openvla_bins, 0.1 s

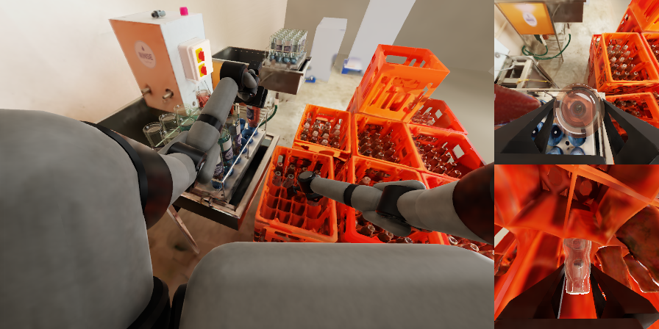R 318 151 812, 44 61 66, 1 -74 67, 37. L 29 -257 699, 28 -7 96, 92 29 -25, 71. Base. Camera 871, 1 -67 -74

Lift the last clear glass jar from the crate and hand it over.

127 116 115 127 127 129 0 130 126 124 129 129 129 211 128 128 128
